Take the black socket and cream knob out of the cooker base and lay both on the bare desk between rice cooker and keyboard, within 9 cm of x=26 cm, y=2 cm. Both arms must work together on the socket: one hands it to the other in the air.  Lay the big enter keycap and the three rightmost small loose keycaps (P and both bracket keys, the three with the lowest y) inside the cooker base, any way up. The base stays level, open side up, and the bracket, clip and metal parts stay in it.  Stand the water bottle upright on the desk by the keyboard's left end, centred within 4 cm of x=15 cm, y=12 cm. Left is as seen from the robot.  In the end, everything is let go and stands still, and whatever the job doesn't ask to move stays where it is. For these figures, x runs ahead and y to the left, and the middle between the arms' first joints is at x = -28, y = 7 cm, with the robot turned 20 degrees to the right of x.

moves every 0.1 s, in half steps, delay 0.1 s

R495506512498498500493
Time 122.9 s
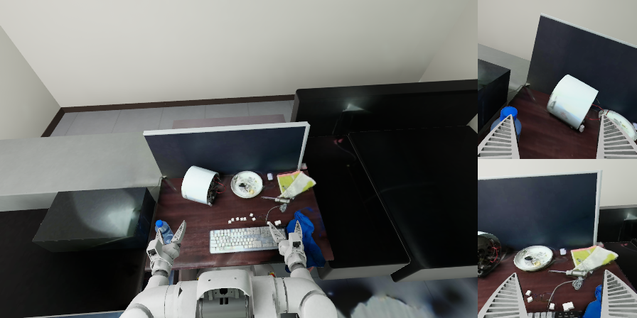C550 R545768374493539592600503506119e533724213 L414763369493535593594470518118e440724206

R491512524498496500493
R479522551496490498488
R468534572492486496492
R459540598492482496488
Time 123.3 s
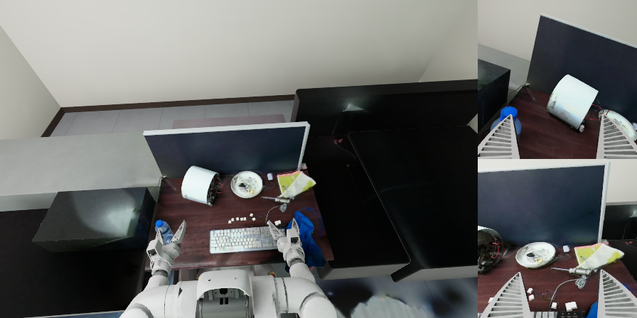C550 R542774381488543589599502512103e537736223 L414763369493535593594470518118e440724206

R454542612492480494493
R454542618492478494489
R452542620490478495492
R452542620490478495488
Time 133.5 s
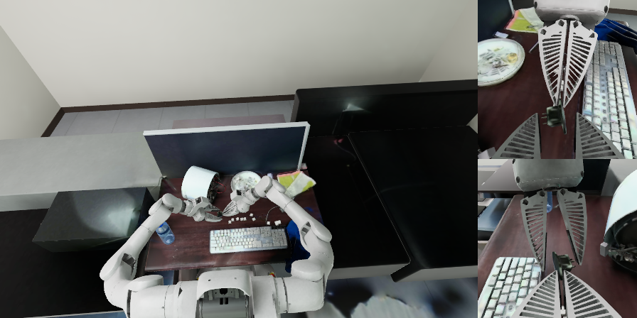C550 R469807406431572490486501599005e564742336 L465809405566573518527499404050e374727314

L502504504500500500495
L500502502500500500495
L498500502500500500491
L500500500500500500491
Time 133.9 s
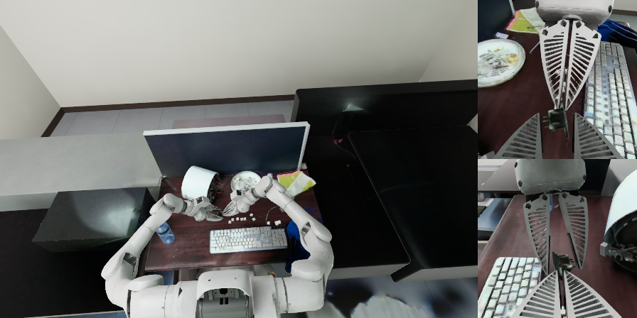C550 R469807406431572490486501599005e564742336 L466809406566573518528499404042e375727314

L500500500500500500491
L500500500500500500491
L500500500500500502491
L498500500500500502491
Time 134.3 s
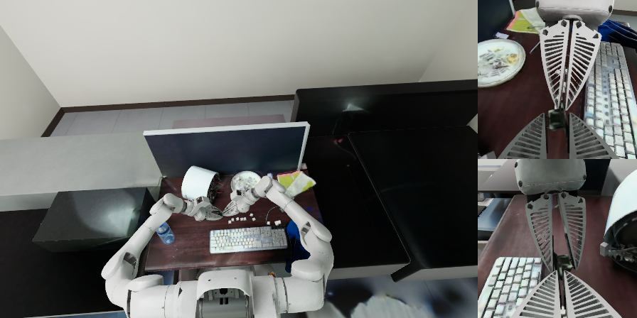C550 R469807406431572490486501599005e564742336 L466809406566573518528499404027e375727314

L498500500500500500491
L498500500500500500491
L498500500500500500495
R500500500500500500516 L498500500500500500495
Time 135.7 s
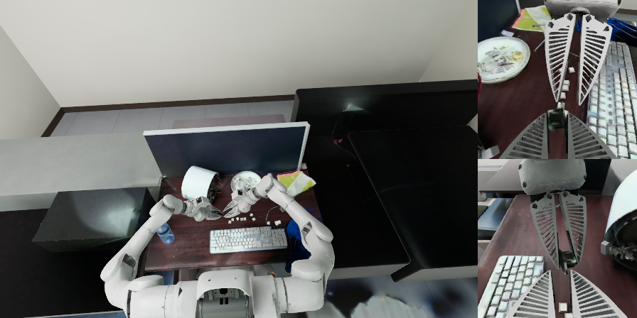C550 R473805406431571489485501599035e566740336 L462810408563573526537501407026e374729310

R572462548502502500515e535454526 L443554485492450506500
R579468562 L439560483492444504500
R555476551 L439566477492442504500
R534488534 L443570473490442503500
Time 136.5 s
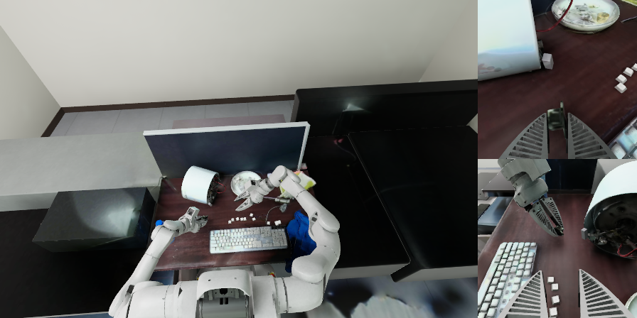C550 R488799415431572489486501599049e571731342 L440829408531578554588499452026e381747288

R500496506 L494522496498492500500
R500498504e510482507 L496512500
R500498504e510484507 L496506500500500500520
R505490514 L496502502502500502520
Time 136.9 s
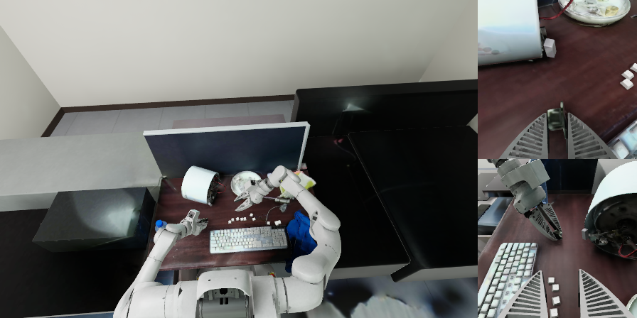C550 R487800415431572489486502599049e572729342 L439832407529579555589499454032e384749286

R501492510 L498500500500500502513
R500494508
R500494508
R500494508
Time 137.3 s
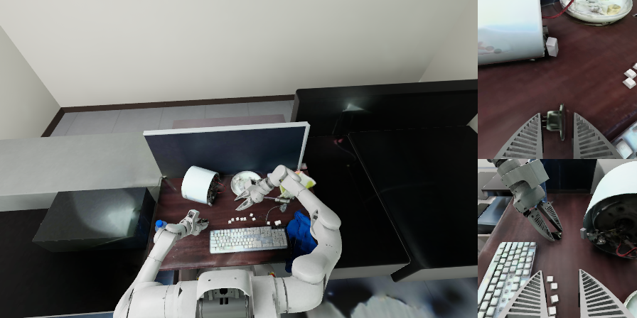C550 R488799415431572489486501599049e573729343 L438832407528579555589499455043e384749286

R500494506
R500494506
R500496504
R500498504
R500498504
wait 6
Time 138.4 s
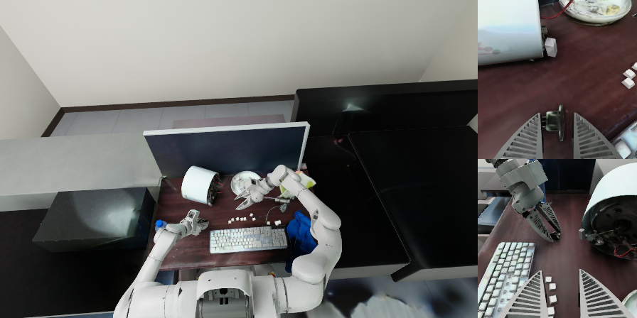C550 R488799416431571490486501599049e573728343 L439832407528579554589499454043e384749286

L498488496
L494476492
L481452477504496500507
L474436461504492498507
L463426438508484498510
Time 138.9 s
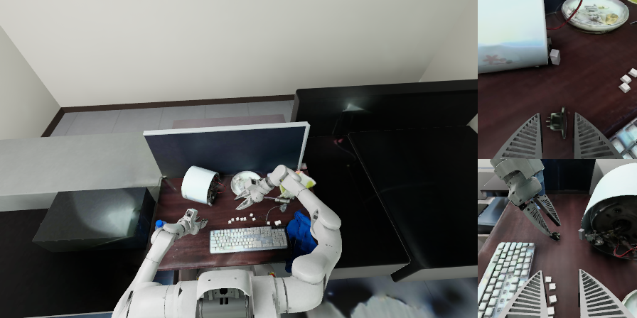C550 R488799416431571490486501599049e573728343 L435822405527577558590501457048e384749278

L456420428510476497507
L454426414512472495509
L451430411514468495507e538490350
L449432409516468495510e546476346
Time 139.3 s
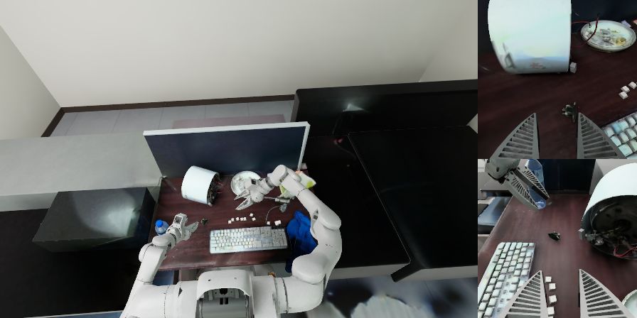C550 R488799416431571490486501599049e573728343 L423804392515570570597504476058e388748255

L446428413516468495507
L442428413516466495509
L438426417516464497507
L430434428516466497505
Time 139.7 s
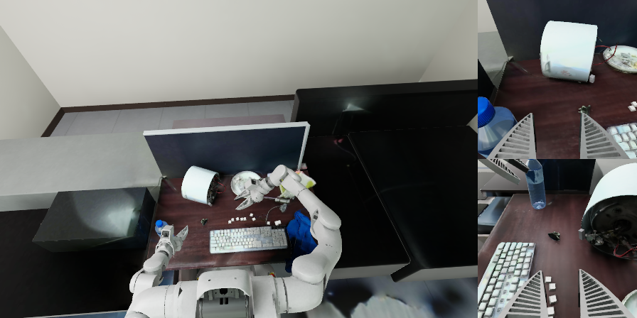C550 R488799416431571490486501599049e573728343 L412787377499559581600503499068e400741229

L423440442516468497500e561428401
L422458468512472497500e543454440
L427472488510478497500
L444484505508486498500
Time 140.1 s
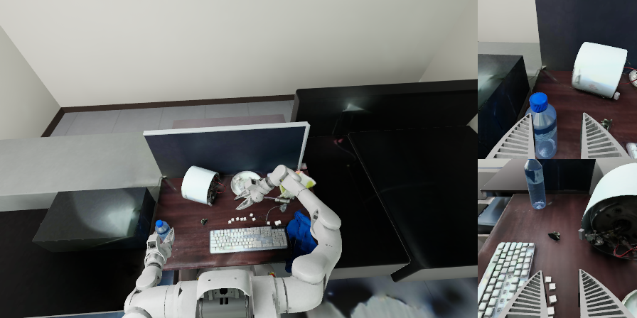C550 R488799416431571490486501599049e573728343 L396777371484551584598500519069e409733215

L462496508504492498500
L482498509
L494500504
hold
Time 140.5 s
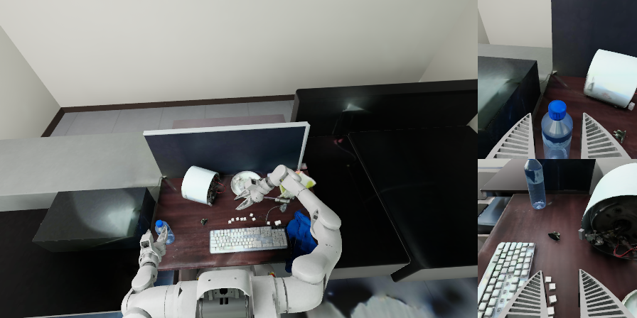C550 R488799416431571490486501599049e573728343 L391777372481550585598499522069e411734215

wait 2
L498506504500500500496
L497508510
L495512524500500500492
L492516534500500500495
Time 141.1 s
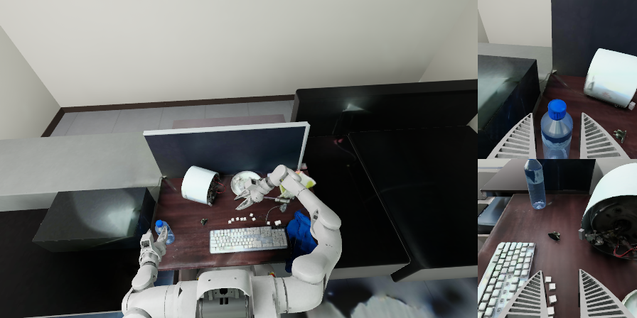C550 R488799416431571490486501599049e573728343 L391778374481550585598499522063e410737218

L492522542
L492526546
L492522542
L492516536
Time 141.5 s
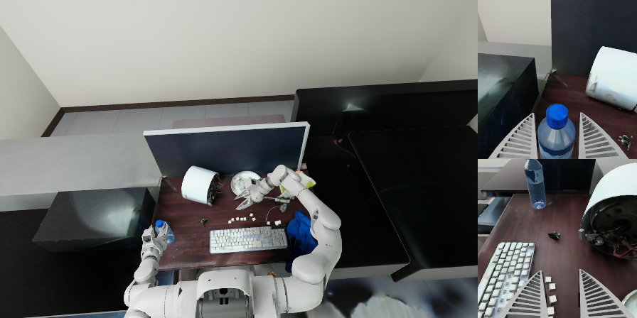C550 R488799416431571490486501599049e573728343 L390783381482550585598499522060e408742224

L493510524
L495506514
L498502506500500502465
L498500502500500502465
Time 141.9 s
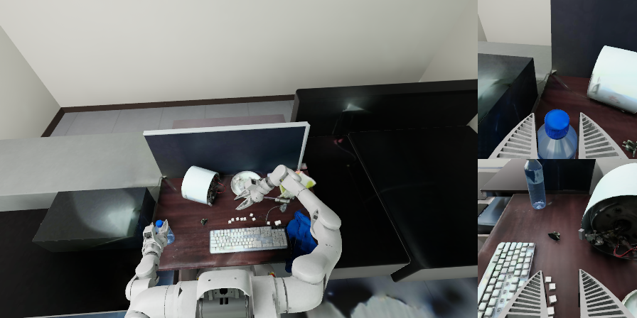C550 R488799416431571490486501599049e573728343 L389785385482550585598499522042e406745228

L498500500500500502483
L498500500500500500491
L498500500500500500491
L498502500500500500491
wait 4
L500494500
L500490500
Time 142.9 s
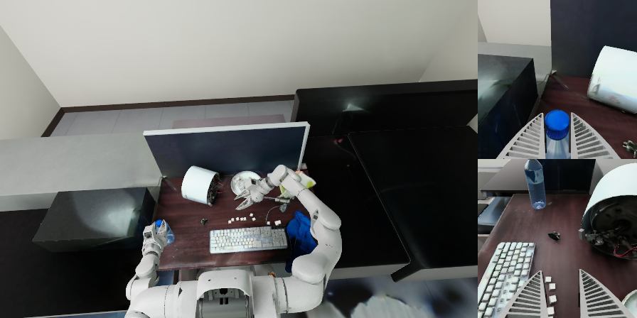C550 R488799416431571490486501599049e573728343 L389785385482550585598499522034e406745228

L510480499
L520472499502502500490
L542470498504508500490
L560476493502512500490
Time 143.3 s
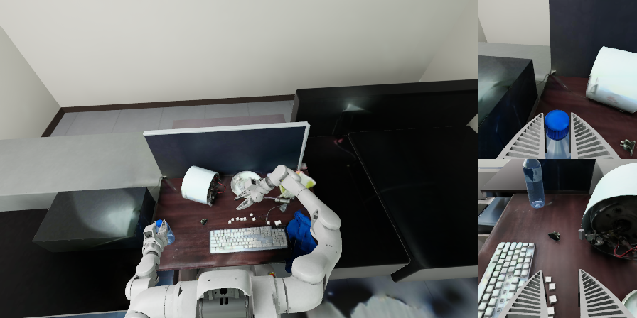C550 R488799416431571490486501599049e573728343 L392782384483550585598499520034e406745228

L575484490502512500490
L579488488502514502490
L581490488502514502490
L579490488502514502490
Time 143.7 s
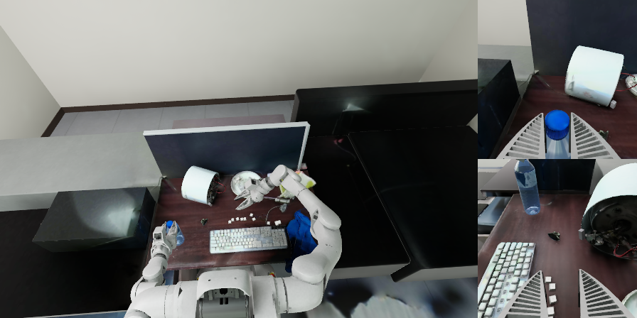C550 R488799416431571490486501599049e573728343 L408781381491551586599499511034e405742225

L581490488502514500490
L579488488502514500490
L575490490502512500490
L569494492502512502490
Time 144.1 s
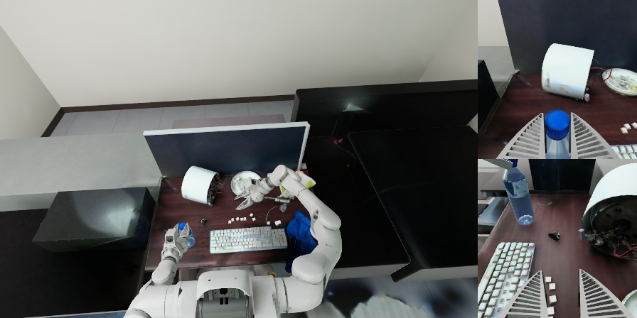C550 R488799416431571490486501599049e573728343 L425781378500551586600499501034e402739223

L548502494504508502490e478490503
L534506498504506500490
L516510499
L506510500
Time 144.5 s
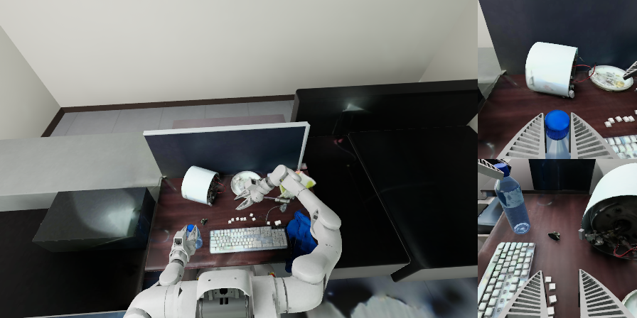C550 R488799416431571490486501599049e573728343 L432784377503550586600499497034e400738224

L502504502
L504500502
L504498502500500500529
L502498500500500500529
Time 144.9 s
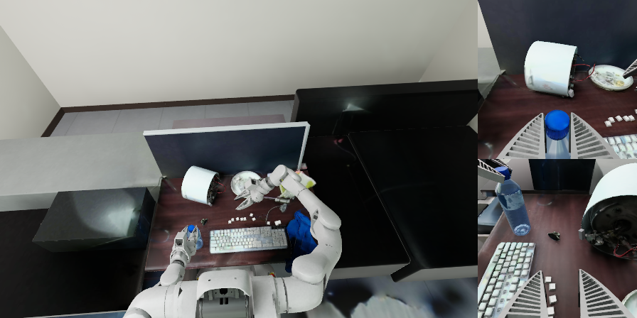C550 R488799416431571490486501599049e573728343 L432785377503550587600499496038e399737224

L502498500500500500520
L502496502
L502496502
L502496500
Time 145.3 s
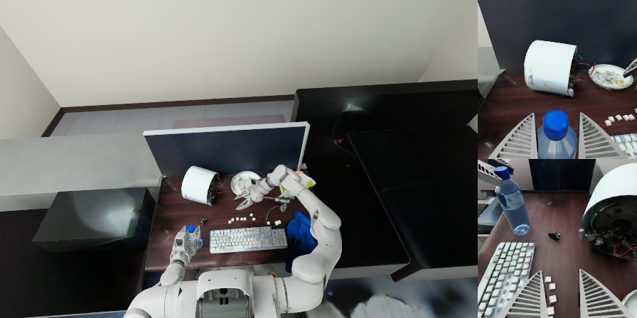C550 R488799416431571490486501599049e573728343 L432785377503550587600500496060e399738224

L502496500
L502496500
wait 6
R506502508498506498500 L500496494
R513506517498512496500 L499492486
R532514534496528492500 L498480470
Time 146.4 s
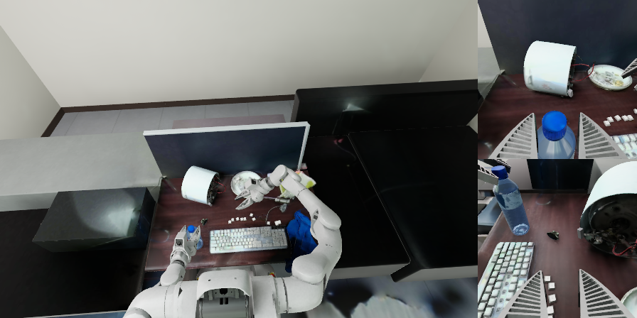C550 R489799418431572492490501599049e574728342 L433784376504550586600499496060e399735222

R546522544495538488500 L494472460
R563532555491550484500 L497466446
R569534564491556484500 L497462436
R573538564491558482500 L497466438
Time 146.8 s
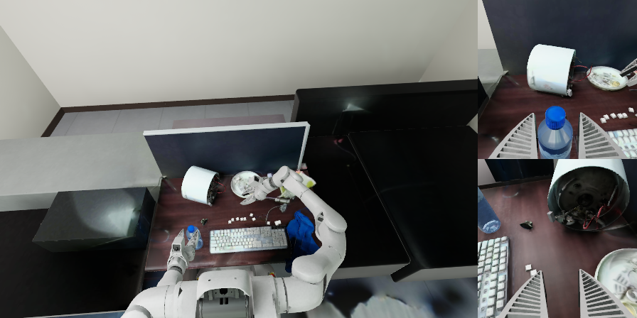C550 R500804430440579511523504597049e577728340 L432777367503549587600499497060e399724214

R571540560491558482500 L499472444
R559542561491558484500 L500482460
R547546562489556483500 L499488472
R527546557489550485500 L499494488
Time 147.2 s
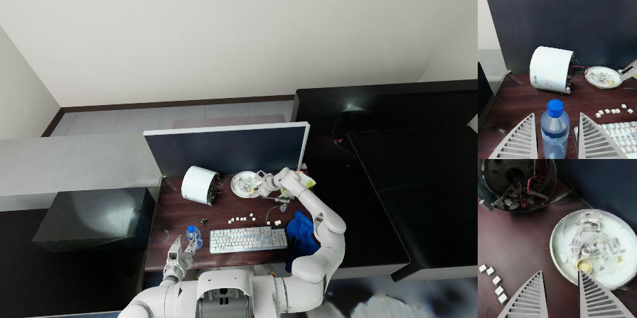C550 R513811443456586527557503582049e574729341 L432773359503550587600499497060e399711207

R507538554493544488500 L498498496e486486501
R490526538494530492500 Le484492505
R483520521494518496500
R485506511498508500500
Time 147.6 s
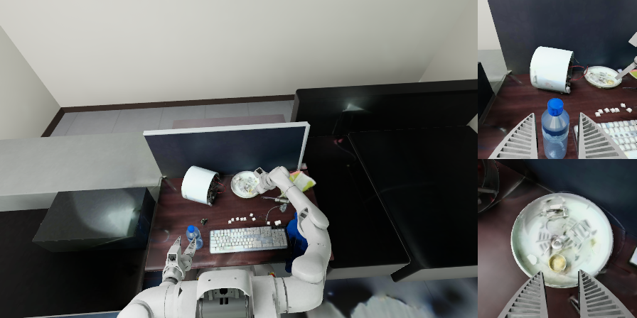C550 R517819453473590533578501562049e559731347 L432772358503550587600499496060e397708206

R492498506
R496498500
R496500498
R496500498
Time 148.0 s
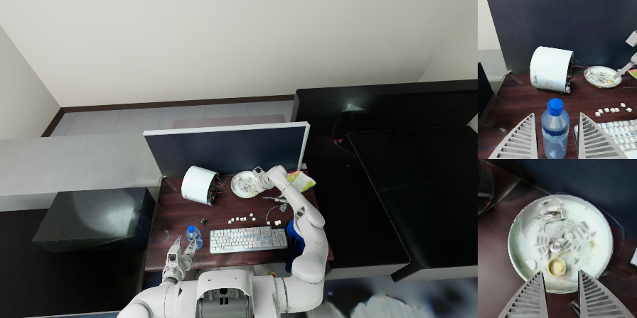C550 R516819454473590534579501561049e556731348 L431772358503550587600499496060e397708206

R496500498
R496500498
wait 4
R496506500500504500500
R494512502500508500500
R488528501498510500500
R484538503498510500500
